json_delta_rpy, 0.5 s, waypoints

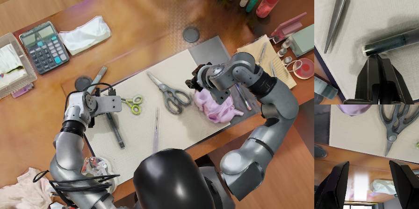R 285 -186 129, 37 15 -92, -35 94 1, 46. L 327 113 16, -6 -16 -99, -95 32 0, 0. Camera 107 15 944, 18 -8 -98, -42 -91 0

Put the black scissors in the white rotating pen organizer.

{"right": {"position": {"x": 0.1, "y": -0.3, "z": -0.1}, "rotation": {"roll": -0.1, "pitch": -0.1, "yaw": 0.0}}, "left": {"position": {"x": 1.7, "y": 43.1, "z": 29.7}, "rotation": {"roll": -3.2, "pitch": 1.3, "yaw": 6.2}, "grip": 0.17}}
